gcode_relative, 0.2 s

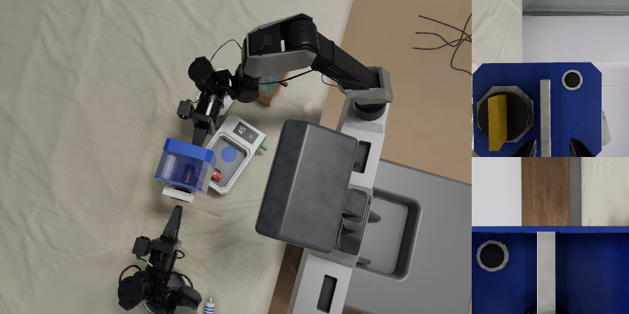R 372 -46 263, 0 100 0, 0 0 -100, 10. L 364 91 279, 0 -100 1, 0 1 100, 24. Camera 235 71 1062, 5 -17 -98, -96 -28 0

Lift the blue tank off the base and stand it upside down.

T1 G91 G1 X0.0 Y0.0 Z0.0 A0.0 B0.0 C0.0 S0.0
T2 G91 G1 X3.6 Y-17.2 Z-2.2 A-0.1 B0.3 C0.0 S23.0
